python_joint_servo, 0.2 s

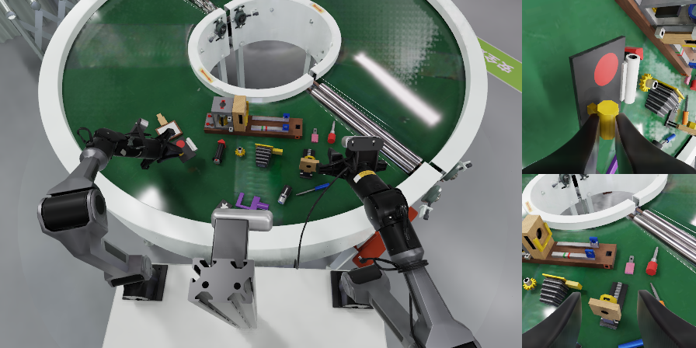R joints 18 49 -47 -5 34 14, 269 -221 272, 84 20 -50, 16 -98 -12, 42. L joints 14 94 -57 -53 56 16, 354 233 112, 36 -60 -71, 33 -63 70, 13. Camera -145 -39 921, 47 1 -88, 4 -100 1
right.servo_j([0.321, 0.856, -0.817, -0.081, 0.594, 0.252])
right.gripper.move(0.042)
left.servo_j([0.242, 1.638, -0.995, -0.931, 0.985, 0.272])
left.gripper.move(0.013)

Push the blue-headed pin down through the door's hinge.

right.servo_j([0.295, 0.954, -0.870, -0.067, 0.683, 0.376])
right.gripper.move(0.043)
left.servo_j([0.175, 1.480, -0.980, -0.816, 0.915, 0.224])
left.gripper.move(0.000)
